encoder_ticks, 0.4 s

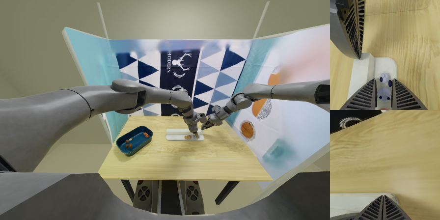R joints 12 -62 -117 -75 130 -51 -5, 336 -283 63, 28 39 -88, -4 -91 -41, 0. L joints -1 -3 105 -63 -59 44 -26, 282 -226 38, 15 -40 -90, -99 -3 -15, 30. Base. Camera -239 25 578, 86 0 -51, 0 -100 0
2183,1341,718,1197,3528,1463,1991,0,2041,2014,3238,1327,1376,2550,1756,30,0,0,2048

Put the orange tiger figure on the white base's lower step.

2183,1342,717,1199,3528,1460,1989,0,2042,2016,3238,1325,1374,2552,1757,27,0,0,2048
